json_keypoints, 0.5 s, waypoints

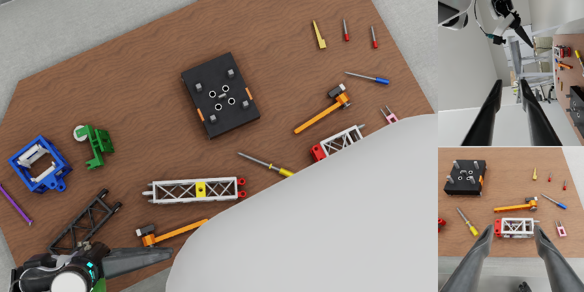R 148 -174 139, 87 -2 -48, -2 -100 0, 41. L 161 119 170, -29 -96 5, 20 -11 -97, 20. Camera 151 45 817, 15 -8 -99, -45 -89 0
{"right": {"points": [43.3, -171.9, 197.3, 148.9, -143.3, 139.1, 147.8, -204.5, 139.3]}, "left": {"points": [196.5, 233.3, 164.2, 165.5, 116.5, 150.4, 157.4, 120.9, 189.3]}}

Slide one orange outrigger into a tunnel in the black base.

{"right": {"points": [43.4, -172.1, 197.4, 148.9, -143.4, 139.1, 147.9, -204.6, 139.3]}, "left": {"points": [235.0, 202.7, 192.7, 183.8, 110.4, 132.2, 161.6, 109.7, 165.2]}}
